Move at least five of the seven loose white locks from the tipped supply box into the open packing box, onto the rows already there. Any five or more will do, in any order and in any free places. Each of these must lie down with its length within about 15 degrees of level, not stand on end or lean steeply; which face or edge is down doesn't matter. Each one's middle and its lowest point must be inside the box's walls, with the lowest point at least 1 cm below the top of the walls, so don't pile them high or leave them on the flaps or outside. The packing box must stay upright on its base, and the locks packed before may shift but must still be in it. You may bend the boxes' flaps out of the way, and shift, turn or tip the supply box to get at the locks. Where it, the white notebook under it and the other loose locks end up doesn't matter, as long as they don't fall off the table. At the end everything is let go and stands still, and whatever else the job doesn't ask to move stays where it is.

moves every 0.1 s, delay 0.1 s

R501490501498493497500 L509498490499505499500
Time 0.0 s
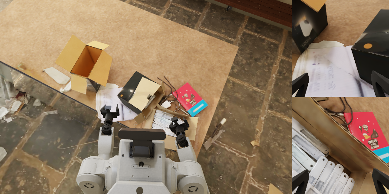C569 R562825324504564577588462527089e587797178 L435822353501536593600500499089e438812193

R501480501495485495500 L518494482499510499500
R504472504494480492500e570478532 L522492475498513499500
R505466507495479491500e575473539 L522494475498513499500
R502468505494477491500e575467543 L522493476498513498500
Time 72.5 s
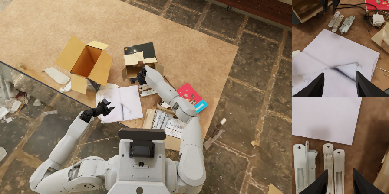C569 R490842408479598500463492593034e563774321 L440814351566553553564499423045e359780223

R500502499
R500502499
hold
R494515498499500499500
R488528496498499499500
R487528493
R487528492
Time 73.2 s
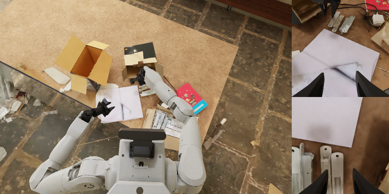C569 R488848409480598499463494593034e559775321 L440814351566553553564499423045e359780223

R492529496
R496527499
R496522497
R500512499
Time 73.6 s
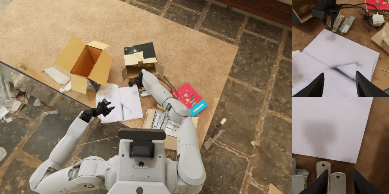C569 R485858408480598498462494592034e552777320 L440814351566553553564499423045e359780223

R506504502
R511500505
R513500506
R511501504500501500465
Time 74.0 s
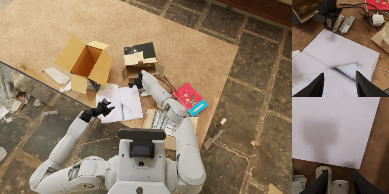C569 R485860407480598497461494592034e550778319 L440814351566553553564499423045e359780223

R508501502500501500465
R504500501500501500479
R503499501500501500479
R503499501500500500479
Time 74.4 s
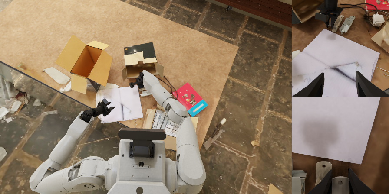C569 R487861408480598498462494592022e552778319 L440814351566553553564499423045e359780223

R506487502
R509475502
R512460504
R514450508
R510445508
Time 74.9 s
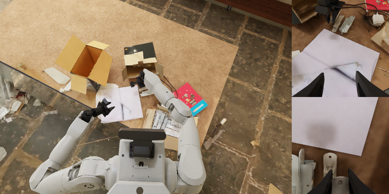C569 R489852407481598497460495592022e557776320 L440814351566553553564499423045e359780223

R505446506
R502467503e509493503
R501487502e501499500
hold
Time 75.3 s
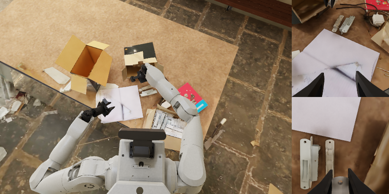C569 R491833409480598498461493592022e564772322 L440814351566553553564499423045e359780223

R501505497
R501503498
hold
hold
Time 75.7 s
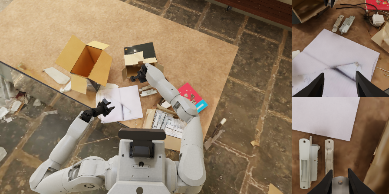C569 R491834409480598498461493592022e565772322 L440814351566553553564499423045e359780223

hold
R503493487
R505487474
R508484466500501500490
R511491477
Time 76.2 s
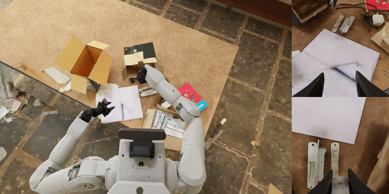C569 R490830402480598499461493592022e570773320 L440814351566553553564499423045e359780223

R511492477
R509487473
R506483466501500501490
R507489477
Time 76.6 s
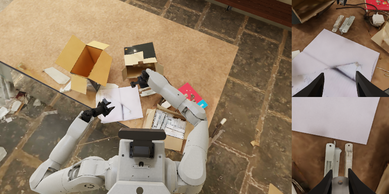C569 R492826392480598499462493592022e579775316 L440814351566553553564499423045e359780223

R509490477
R509487473e526494494
R509483467501501500490e530492493
R508489477
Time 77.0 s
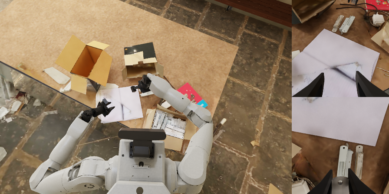C569 R494822380480598499463493593022e588775313 L440814351566553553564499423045e359780223

R508485480
R508484474
R508482467501500500490
R507488477
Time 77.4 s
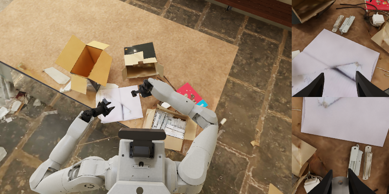C569 R495816370480598500463492593022e596773310 L440814351566553553564499423045e359780223

R509490477e520491494
R510489472501501500490e523490493
R513486466
R509487480
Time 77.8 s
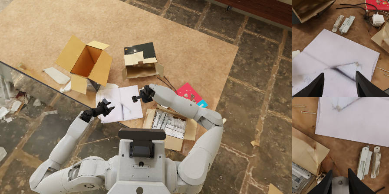C569 R498812358480598501463492593022e603771307 L440814351566553553564499423045e359780223

R513492481501501501490
R518494475
R523493468
R517499478
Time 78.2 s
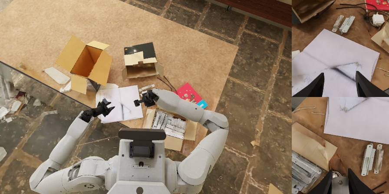C569 R502807350479598504464488593022e610769302 L440814351566553553564499423045e359780223

R517501480
R521500476
R527500469500501500490
R522502477
